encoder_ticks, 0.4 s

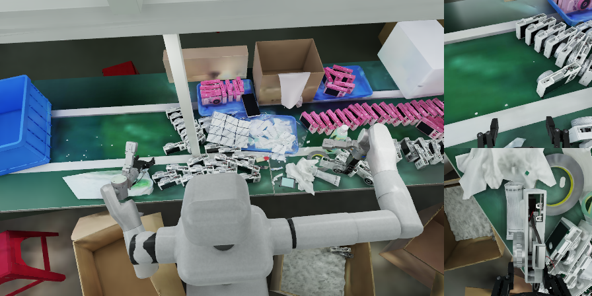R joints 20 89 -29 -81 4 18 80, 315 -588 140, 1 -2 -100, 88 -48 2, 37. L joints 4 15 -25 -116 15 55 -52, 463 346 119, 79 -18 -59, -23 -97 -2, 70. Camera -134 3 1216, 49 -3 -87, -9 -100 -2
2279,3063,1715,1131,2094,2258,2954,37,2097,2216,1762,730,2223,2671,1456,70

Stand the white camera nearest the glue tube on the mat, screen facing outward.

2332,3047,1665,1057,2045,2140,2929,0,2097,2216,1762,730,2223,2671,1456,70
